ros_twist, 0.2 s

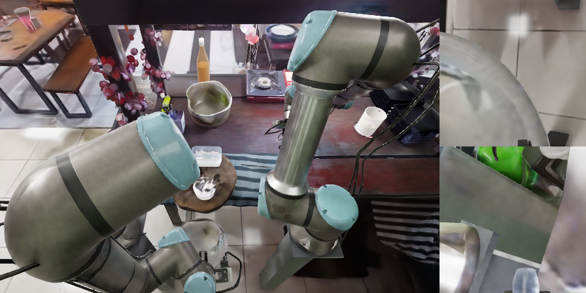R 246 -294 148, -85 11 -52, 52 36 -78, 20. L -79 42 -31, 35 3 -94, -94 -6 -35, 3. Camera -265 -13 901, 63 0 -78, -1 -100 0

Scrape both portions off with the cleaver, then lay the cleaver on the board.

right_twist: {linear: {x: -0.009, y: 0.181, z: 0.008}, angular: {x: -0.03, y: 0.02, z: 0.17}}
right_gripper: {position: 0.000}
left_twist: {linear: {x: 0.101, y: -0.001, z: 0.009}, angular: {x: 0.00, y: 0.00, z: 0.00}}
left_gripper: {position: 0.000}
